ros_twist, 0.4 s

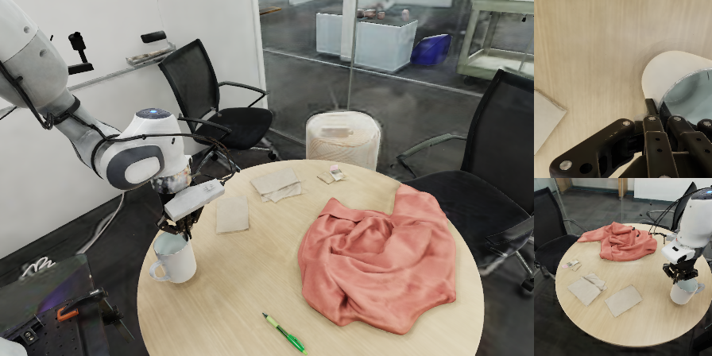R 447 108 128, -4 -1 -100, -98 -17 4, 5. Camera 342 -535 745, 39 70 -60, 83 -54 -9

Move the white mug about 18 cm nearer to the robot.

twist: {linear: {x: -0.097, y: -0.001, z: -0.002}, angular: {x: 0.00, y: 0.00, z: 0.00}}
gripper: {position: 0.000}
